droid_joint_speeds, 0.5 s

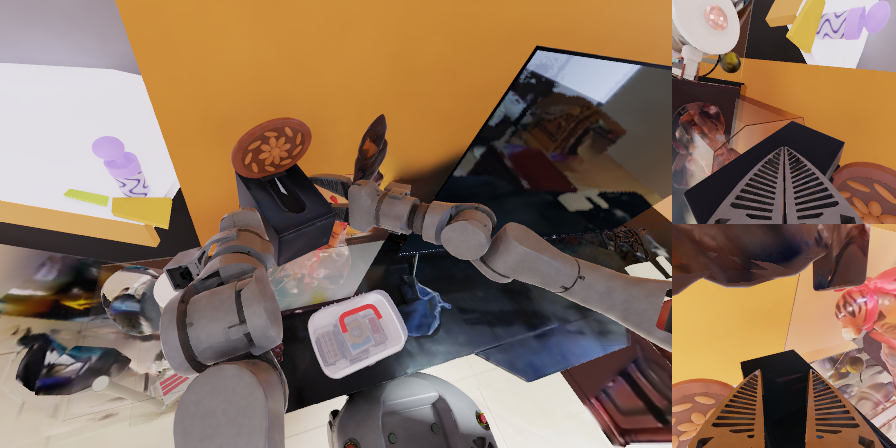R joints -5 13 -66 -59 134 20 -23, 640 377 436, 63 66 -41, -39 -19 -90, 60. L joints 75 49 -31 -110 -158 -9 48, 563 515 436, 81 -2 -59, 57 30 77, 0. Camera 204 486 888, 59 -25 -77, -16 -97 19

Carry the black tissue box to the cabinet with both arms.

[0.06, -0.09, -0.09, -0.17, 0.11, 0.11, -0.05, 0.50, 0.03, 0.01, -0.06, -0.09, -0.01, -0.07, 0.05, 1.00]
